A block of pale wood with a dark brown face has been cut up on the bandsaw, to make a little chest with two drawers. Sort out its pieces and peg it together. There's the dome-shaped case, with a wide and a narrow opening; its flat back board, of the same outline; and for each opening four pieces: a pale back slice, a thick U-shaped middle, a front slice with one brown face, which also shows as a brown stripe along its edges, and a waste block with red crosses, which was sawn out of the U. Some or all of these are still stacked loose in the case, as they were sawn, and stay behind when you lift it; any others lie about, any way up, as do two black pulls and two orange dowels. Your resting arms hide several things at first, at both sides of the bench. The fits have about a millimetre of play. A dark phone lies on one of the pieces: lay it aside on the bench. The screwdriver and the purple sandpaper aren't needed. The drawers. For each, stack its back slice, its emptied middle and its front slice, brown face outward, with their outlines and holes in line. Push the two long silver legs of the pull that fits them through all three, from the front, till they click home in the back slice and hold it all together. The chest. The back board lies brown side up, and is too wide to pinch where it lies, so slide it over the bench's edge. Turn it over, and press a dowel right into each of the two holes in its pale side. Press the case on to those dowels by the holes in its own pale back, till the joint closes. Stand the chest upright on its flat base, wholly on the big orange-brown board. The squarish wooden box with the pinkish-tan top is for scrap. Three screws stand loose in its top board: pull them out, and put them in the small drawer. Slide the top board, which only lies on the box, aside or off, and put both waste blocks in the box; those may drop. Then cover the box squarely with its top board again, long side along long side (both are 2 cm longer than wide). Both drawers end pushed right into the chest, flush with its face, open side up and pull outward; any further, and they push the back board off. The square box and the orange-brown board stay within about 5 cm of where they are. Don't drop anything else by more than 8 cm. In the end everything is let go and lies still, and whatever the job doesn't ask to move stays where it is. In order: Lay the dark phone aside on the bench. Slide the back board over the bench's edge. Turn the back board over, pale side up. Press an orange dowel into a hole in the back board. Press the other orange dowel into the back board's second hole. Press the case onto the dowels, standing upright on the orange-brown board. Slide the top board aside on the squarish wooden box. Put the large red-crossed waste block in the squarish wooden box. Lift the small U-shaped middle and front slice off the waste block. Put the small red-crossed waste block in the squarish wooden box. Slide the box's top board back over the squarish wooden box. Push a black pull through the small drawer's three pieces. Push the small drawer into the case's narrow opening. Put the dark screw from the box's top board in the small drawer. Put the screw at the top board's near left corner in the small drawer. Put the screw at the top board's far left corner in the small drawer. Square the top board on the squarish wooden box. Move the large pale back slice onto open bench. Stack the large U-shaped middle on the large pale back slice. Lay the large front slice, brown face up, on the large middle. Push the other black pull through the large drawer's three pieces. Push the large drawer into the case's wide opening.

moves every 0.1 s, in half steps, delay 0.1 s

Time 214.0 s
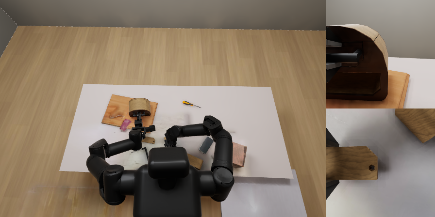C566 R507838319500600499407500464048e570731313 L444814377493531595502595469025e400747283

R508534528502508500490
R500526502
R504510498
hold
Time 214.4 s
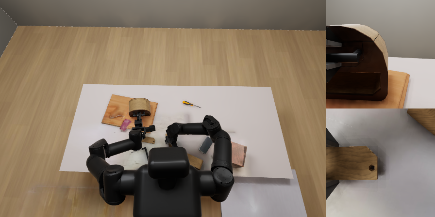C566 R508842325500600500405500470048e569732312 L444814377493531595502595469025e400747283

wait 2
R502508498
R502512498
R502514500502500500490
R500512500
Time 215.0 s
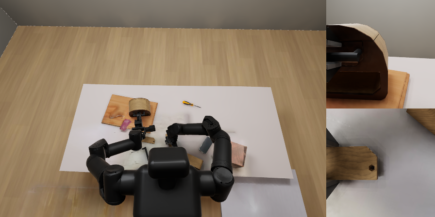C566 R508844325500600500405500470048e568732312 L444814377493532595502595469025e400747283

R502510498
R500504500
hold
hold
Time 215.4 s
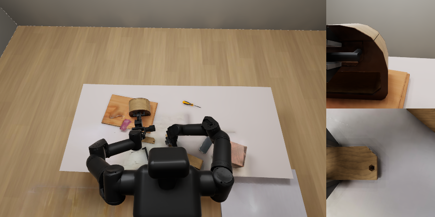C566 R508845324500600500405500470048e568733312 L444814377493532595502595469025e400747283

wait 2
R500500502500500500514
R502500502500500500513
R500500500500500500510
hold
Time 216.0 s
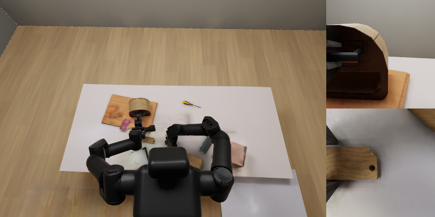C566 R508845324500600500405500470058e568733312 L444814377493532595502595469025e400747283

hold
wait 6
R502482500 L501494486
R502466500 L502490472
R500450504 L507486459
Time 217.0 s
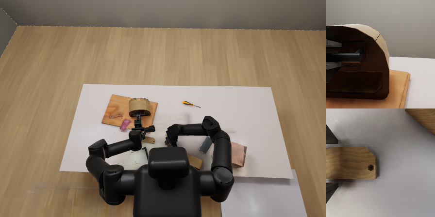C566 R508844324500600500405500470060e569732312 L444814375492532595502595469025e399746282

R498444506 L507486455
R518464495492514503500 L509504453480504501500
R539486483482526503500 L509522451460508501500
R559498476476534502500 L513522453454510501500
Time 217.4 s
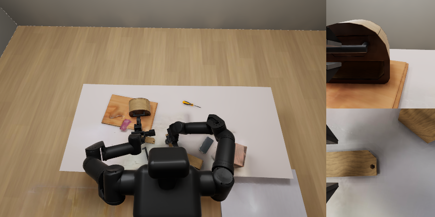C566 R511835323499600496403498476060e576729312 L445815366494542590501591458025e395744280

R560496470472538502500 L511524453452510503500
R562496468472538502491 L513524451452512503516
R562498470472538502491 L509524451450512503516
R562498470472538502482 L509524451450510501528
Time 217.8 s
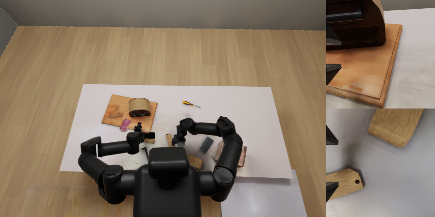C566 R523835316494597476400495503055e586728308 L446822354498573568496568427034e391736286

R562498472472538502486e545490477 L511522455452510501520
R560498472474536502487e539490479 L509526453450510503522e507460546
R563500476476534500493 L507528453450510503513e515464547
R549500483482526499500 L507524461454512503507
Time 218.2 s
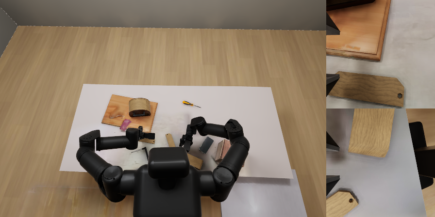C566 R534834309484590460405497531037e595727303 L448829341501594534490534406064e391729293

R537502483486520499500 L505524460454512503500
R519500491492510501500 L506520468462508505500
R512502497 L503516480474506504500
L503508492488504501500
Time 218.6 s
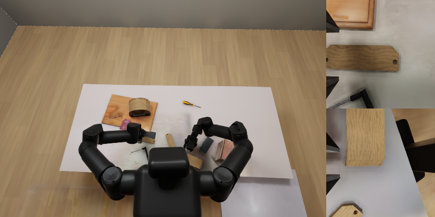C566 R540834307479587455409500541035e599727300 L449834332500600503483503402068e395725299

hold
hold
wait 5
R496514494
R493528486
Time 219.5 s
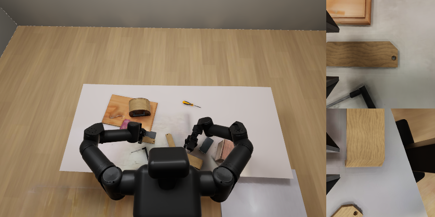C566 R540834307479587455409500542035e599727300 L449835332500600500482500402068e396725300

R491522487
R495518486
R495520490
R495520488
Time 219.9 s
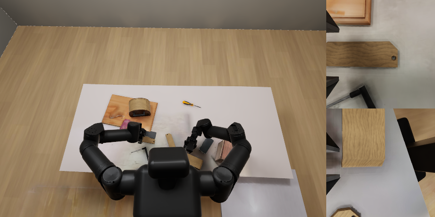C566 R539838305479587455409499542035e597730300 L449835332500600500482500402068e396725300

R493514490
R495512490
R495514490
R495514490
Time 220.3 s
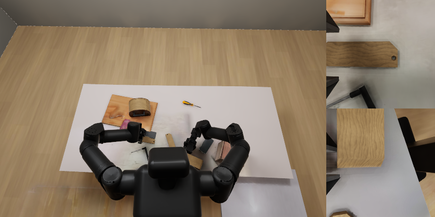C566 R538841303479587455409499542035e596731300 L449835332500600500482500402068e396725300

R495514492
R496510494
R498504496500500498465
R498500498500500500465
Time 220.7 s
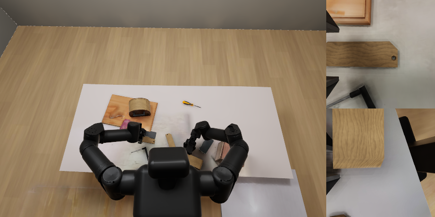C566 R538844302479587455409500542028e595733299 L449835332500600500482500402068e396725300

R498498496498498500478
R500500498500500500486
R498500498500500500486
R498500496500500500486
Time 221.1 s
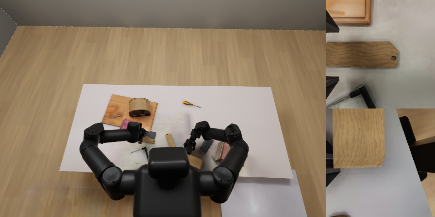C566 R538844302479587455409500542014e595733299 L449835332500600500482500402068e396725300

hold
hold
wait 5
R500474500
R500450500
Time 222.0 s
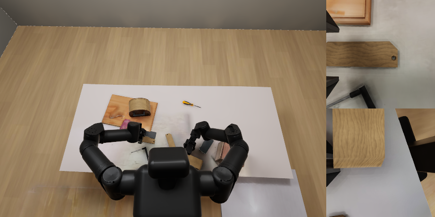C566 R538844302479587455409500542014e595733299 L449835332500600500482500402068e396725300

R493444509511486511490
R487448511521474521490
R485448511526468524490
R483444509530466526490
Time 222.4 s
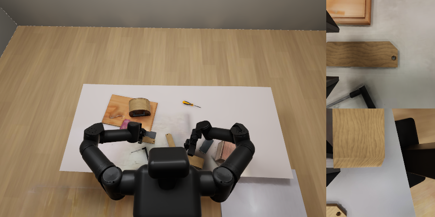C566 R537835301478588459406491533014e601727298 L449835332500600500482500402068e396725300

R481442511530466526490
R483442509528466526490
R483442511530464528490
R483442509530464528490
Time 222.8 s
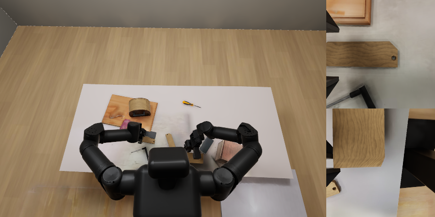C566 R534823302468591473406467499014e608719296 L449835332500600500482500402068e396725300

R483442509530466526490e525460488
R483444509530466526490e523460488
R482452507530464526490
R482458505530464526490
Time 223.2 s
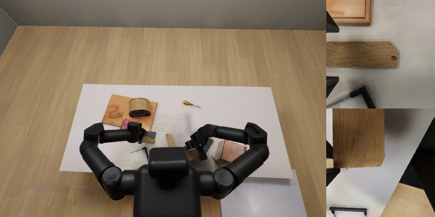C566 R531812304456588482418453466014e614712292 L449835332500600500482500402068e396725300

R478466507530466526490
R476474508530466526490
R472484508528466526490
R472490506528466526490
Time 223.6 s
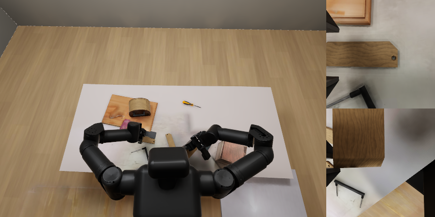C566 R527807304445583488438450439014e617710289 L449835332500600500482500402068e396725300

R472496502528466526490
R474500498528466526490
R474500500528466524490
R476500500526466524490e494506506
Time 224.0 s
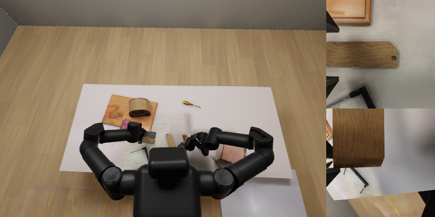C566 R520805306431572489471459414014e618711287 L449835332500600500482500402068e396725300

R476506504528464524490
R476514506528464524490
R476526504528466524490
R476538502528466524490
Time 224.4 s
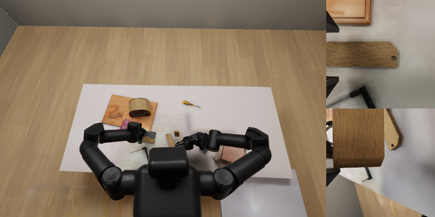C566 R515806307422561483502476403014e615715289 L449835332500600500482500402068e396725300

R478548501526466524490
R478552503526468522490
R486556505515482513490
R492558505506492506490
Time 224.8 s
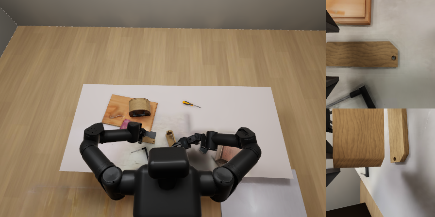C566 R510815307418551475528497404014e608725293 L449835332500600500482500402068e396725300

R496536502
R496512502
R496498504
R496498504
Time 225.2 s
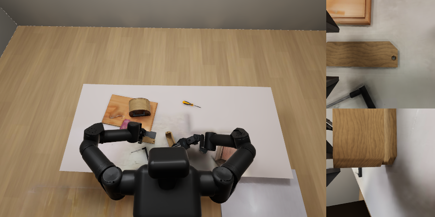C566 R510821307418550474530499405014e603730294 L449835332500600500482500402068e396725300

R496498504
R496498504
R496498504
R496498504
R498498504
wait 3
R500506502
R500512502502502498490
R500514500
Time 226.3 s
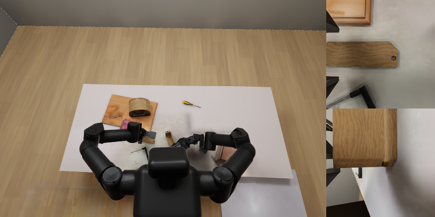C566 R510822307418550474530500405014e603730294 L449835332500600500482500402068e396725300

R498510498
R498510498
R500506498
hold
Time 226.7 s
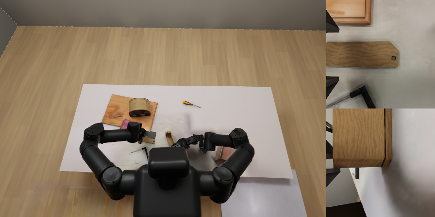C566 R509824307418551475529500404014e602731294 L449835332500600500482500402068e396725300

hold
hold
R500500500500500500514
R500500500500500500512
R500500500500500500510
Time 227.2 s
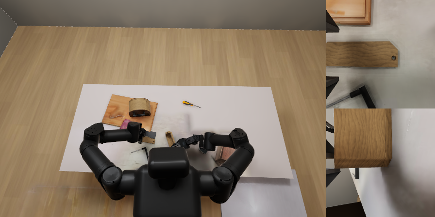C566 R509824307418551475529500404019e602731294 L449835332500600500482500402068e396725300

hold
hold
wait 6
L500516500
L500530500
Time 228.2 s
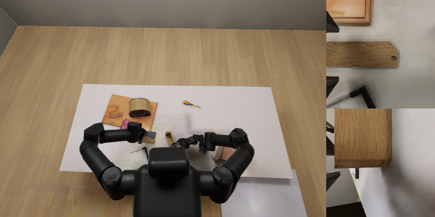C566 R509824307418551475529500404025e602731294 L449835332500600500482500402068e396726300

L498526496
L498524496
L500524498
L498524498
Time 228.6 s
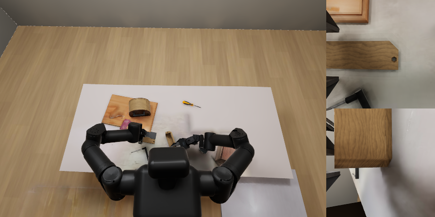C566 R509824307418551475529500404025e602731294 L449840332500600500482500402068e398728301

L498518498
L498516498
L500516498
L500518498
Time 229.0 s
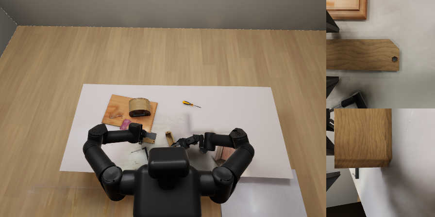C566 R509824307418551475529500404025e602731294 L449843332500600500482500402068e399730301

L500518498
L500510498500500500467
L498504500500500500467
L498502500500500500477
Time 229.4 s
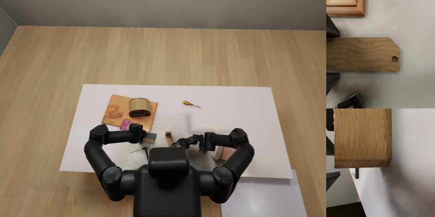C566 R509824307418551475529500404025e602731294 L449846332500600500482500402053e400731300

L498502500500500500487
L498502500500500500487
L498502500500500500487
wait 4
R514492505 L498476500
R529482508 L498452500
R541474515 L522450497495498484490
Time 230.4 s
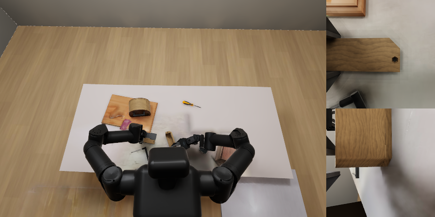C566 R511823308418551475530500404025e603731293 L449843331500600499482499402048e399730300

R545472515 L543464489486496467490
R533462508495516508500 L551466487481496459490
R520454501487530515500 L553464484481496457490
R516450493483538521500 L555464482481494455490
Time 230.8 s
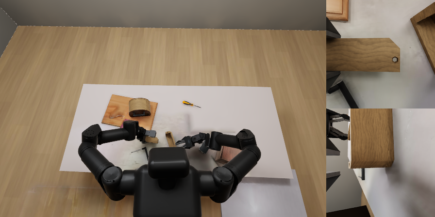C566 R518816310414547480522498402025e609726289 L460834328524596488481493402048e394726297

R516444495484542523500 L553466482479494455490
R517444491482544523517 L553468482479496455490
R518442493482544523517 L553468482481496457490
R517444491482542523530 L553468482479494457490
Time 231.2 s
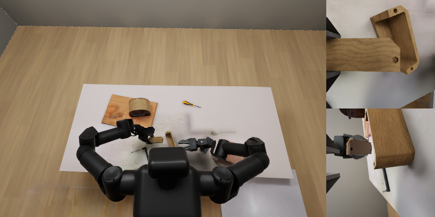C566 R521805310405531504492487401035e617723279 L472826324555580476480484403048e392728294

R518444493482542523521e523484460 L557466480479496455490
R500454496483540521518 L559468480479496455490
R484462501485536519508 L557470480479496455490e532540498
R462480507491518513500 L559470480479496455490e538544497
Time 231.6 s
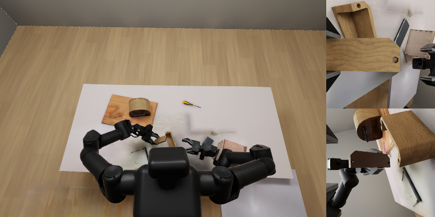C566 R523794311406518530466473410063e621721272 L485817320578552467475477406048e395735292

R451500509496504504500 L557472476479496457490
R467500510 L559470476477496455490
R490498503 L557468478479496455490
L557472480479496457490
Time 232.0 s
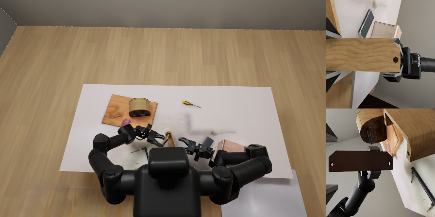C566 R516793312407515535462469413065e619724274 L497809316591518463468472409048e405745290

L555472480479496459490
L545478485484496467490
L531486488488496477490
L516494495493496488490
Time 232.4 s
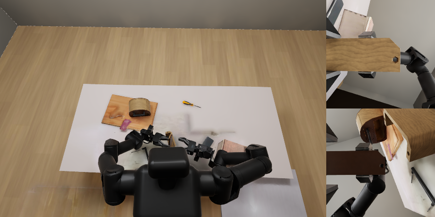C566 R516793312407515535462469413065e619724274 L507803313593490464462470412048e416755287

L504500498
hold
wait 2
R484502507
R471504512498498498500
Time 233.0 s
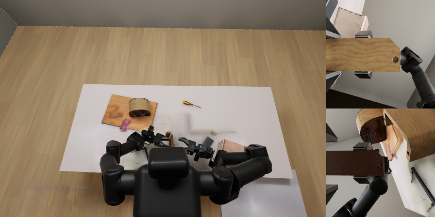C566 R516793313408515535462469413065e619725274 L509802312593484465462470413048e419757285

R474502508
R481498509
R479502509
R479502509
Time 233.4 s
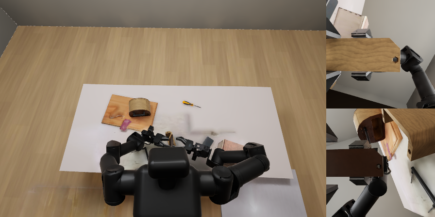C566 R511794314407517534462468413065e617726277 L509802312593484466462470413048e419757285

R485502509
R486502507
R487502509
R487502509
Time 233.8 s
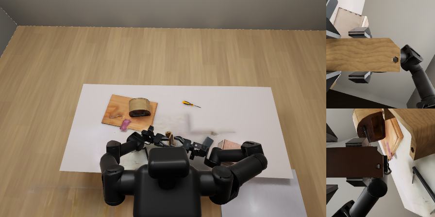C566 R508794315407516534463468413065e616728278 L509802312593484466462470413048e419757285

R487504509
R490502505
R496502502500500498469
R500500502500500498469
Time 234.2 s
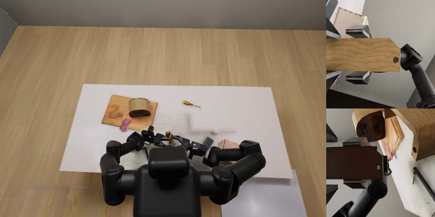C566 R506795316407517534462468413060e614729280 L509802312593484466462470413048e419757285

R500498502502498500479
R500498500502498500487
R500498500502500500487
R500498500500500500487
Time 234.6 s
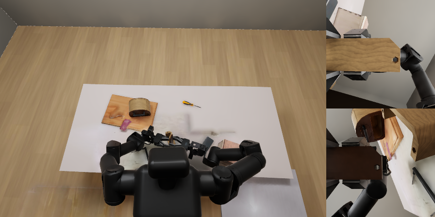C566 R506795316407517534462469413048e614729280 L509802312593484466462470412048e419757285

hold
hold
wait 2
L500500500500500500517
L500500500500500500517
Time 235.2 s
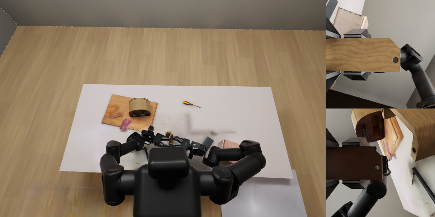C566 R506795316408517534462469413048e614728280 L509802312593484466462470413048e419757285

L500500500502500500513
hold
hold
hold
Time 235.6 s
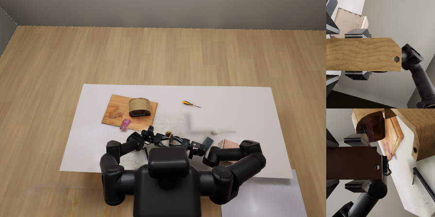C566 R506795316407517534462469413048e615728279 L508802312593484466462470412063e419757285

hold
R514498495 L480504507
R529496490 L459508515
R541496485 L443510524
R541494485 L440510526
R522508501489506487490 L453516513513508511500
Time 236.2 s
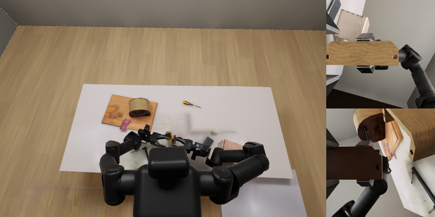C566 R512794314407517534463469413048e617725277 L500804315592484465462470413063e418756286

R499520514480512473490 L466522500527516520500
R486516525476514468490 L466520498538520524500
R486518527474516464490 L464522494540522525500
R484516529474516464490 L463522492540522525490
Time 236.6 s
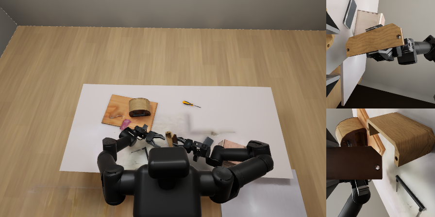C566 R513800317417542537447465423048e619720278 L492809315588506453455482412063e414752289

R480514529474514466490 L465520492540524525490
R480514529476512466490 L463520492540524525480
R480514531476514464490e453486579 L464518494540524523486
R480514531476514464490e440488586 L463520492538524526484
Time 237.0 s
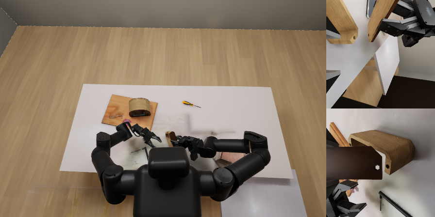C566 R511805321438570534429466438048e614717288 L484815312575538446443498418046e406744294

R482518531475512462490 L465520492538522526490
R484522533473514462490 L465518492540522523494
R480520535476514464490 L463518492540524525500e465446512
R484522537476514464490 L465516492540524525500e469448510
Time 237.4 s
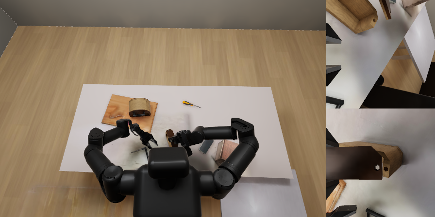C566 R509810326464591521414477454048e600716305 L476822310556566451430507429034e398735296

R484522535473516462490 L465516492540524525500
R484522535476516464490 L467518490538524526500
R484522533478514465490 L469518488538524524500
R491534523486510477490 L469518488538524524500
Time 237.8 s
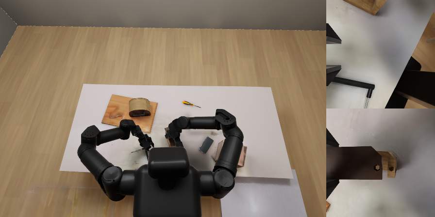C566 R506816331492600504406494467048e581717315 L468827309533588466417510446034e392727296

R493546515495504490490 L467518486538524526500
R502534498496502496490e474510502 L471516486536522524500
R500512496e490502503 L471518484534522522500
L477516486527518518500
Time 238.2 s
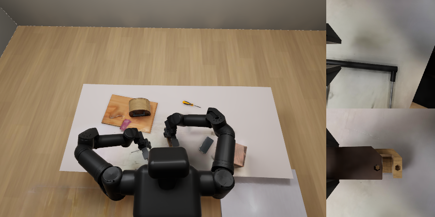C566 R505822334500600500404499470048e571719318 L460832309511599490407507463034e389725293

L483512481519512513500
L493506486508506505500
L499502488e502496506
Le505494508
